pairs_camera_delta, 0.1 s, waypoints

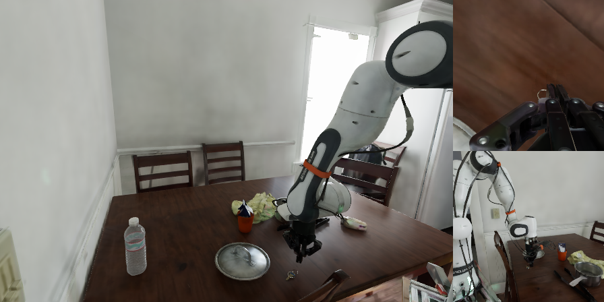R 260 378 777, -2 97 24, 85 14 -51, 2. Camera 582, 3 -97 -23

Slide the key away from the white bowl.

position x=-14 y=+9 z=-11 rotation rx=-0.7 ry=+5.2 rz=+1.7 grip=+24
